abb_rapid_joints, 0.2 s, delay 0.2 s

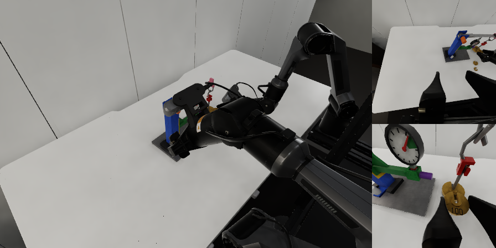R joints 40 120 -37 30 -51 -8, 378 -100 63, 84 21 -50, 24 -97 1, 48. L joints -12 45 -41 0 49 -6, 222 257 292, 64 -9 -76, -10 -99 3, 62. Camera -30 517 686, 50 -52 -69, -72 -69 0
T_ROB_R: MoveAbsJ [39.9,120.2,-36.7,29.7,-50.9,-8.3], vmax, fine, tool0;
T_ROB_R: g_MoveTo 47.5;
T_ROB_L: MoveAbsJ [-11.6,45.4,-41.1,0.4,49.0,-6.3], vmax, fine, tool0;
T_ROB_L: g_MoveTo 62.1;

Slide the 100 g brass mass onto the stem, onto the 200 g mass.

T_ROB_R: MoveAbsJ [39.4,120.5,-37.3,29.1,-51.0,-8.2], vmax, fine, tool0;
T_ROB_R: g_MoveTo 3.0;
T_ROB_L: MoveAbsJ [-11.1,46.0,-41.2,0.0,49.1,-5.5], vmax, fine, tool0;
T_ROB_L: g_MoveTo 61.8;
